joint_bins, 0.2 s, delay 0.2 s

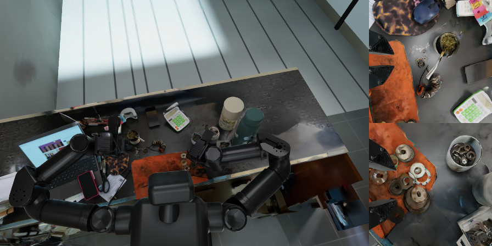R joints 72 -129 -63 -145 -174 -37 -69, 329 -123 80, 12 1 -99, -55 -83 -8, 49. L joints 82 100 97 -130 173 39 77, 349 216 196, 24 -17 -96, -4 -98 17, 18. Camera -93 -48 1276, 48 -2 -87, -3 -100 0

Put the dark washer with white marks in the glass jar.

131 127 126 130 130 128 126 119 127 127 128 129 128 133 128 44
